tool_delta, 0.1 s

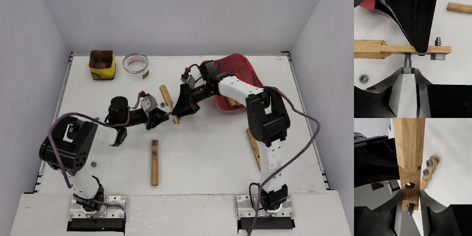R -1 845 493, -89 42 -19, 40 91 12, 26. L -49 860 492, 92 17 36, 37 -1 -93, 20. Camera 978, 0 87 49, 100 0 0

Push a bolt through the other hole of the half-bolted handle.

R499499501500500500474 L503501504500500500480
